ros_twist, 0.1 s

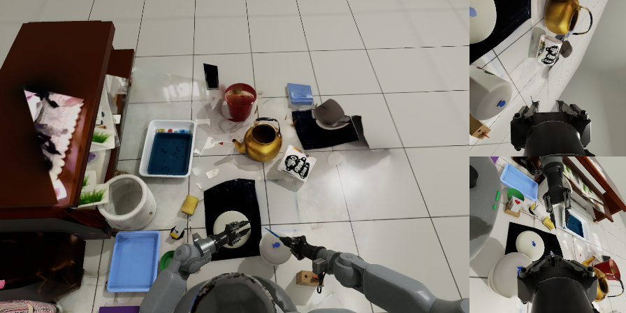R 321 -197 376, 50 59 -63, 78 1 63, 7. L 388 -72 347, 46 -82 -34, 59 -1 81, 36. Camera 66 -1 1542, 48 -2 -88, -4 -100 0

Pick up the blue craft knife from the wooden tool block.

right_twist: {linear: {x: 0.029, y: 0.034, z: -0.016}, angular: {x: 0.13, y: -0.08, z: 0.04}}
right_gripper: {position: 0.000}
left_twist: {linear: {x: 0.000, y: 0.000, z: 0.000}, angular: {x: 0.00, y: 0.00, z: 0.00}}
left_gripper: {position: 0.036}
